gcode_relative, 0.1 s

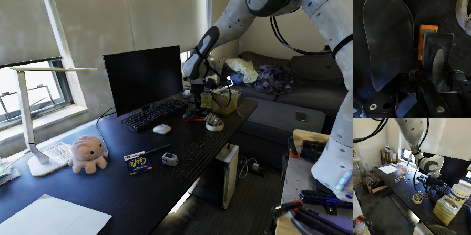R 615 -269 59, 0 0 -100, -51 86 0, 32. Camera 162 615 506, 51 -74 -44, -84 -54 -5

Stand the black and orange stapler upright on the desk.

G91 G1 X0.4 Y1.0 Z3.1 A0.0 B0.0 C0.0 S0.1
